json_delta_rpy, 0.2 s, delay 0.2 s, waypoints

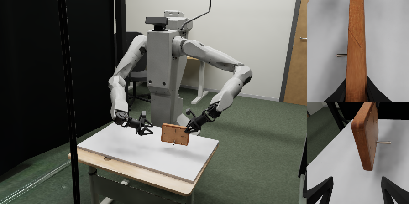R 567 177 121, -53 75 -40, 85 45 -27, 64. L 502 386 134, 19 -72 -66, -96 -27 2, 22. Camera 1937 908 871, -83 -44 -34, -46 89 0

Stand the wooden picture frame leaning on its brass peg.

{"right": {"position": {"x": 12.5, "y": 30.3, "z": -0.6}, "rotation": {"roll": -1.3, "pitch": 2.0, "yaw": -2.2}, "grip": 0.72}, "left": {"position": {"x": 13.9, "y": 31.8, "z": -7.0}, "rotation": {"roll": -0.6, "pitch": 18.0, "yaw": 6.4}, "grip": 0.14}}
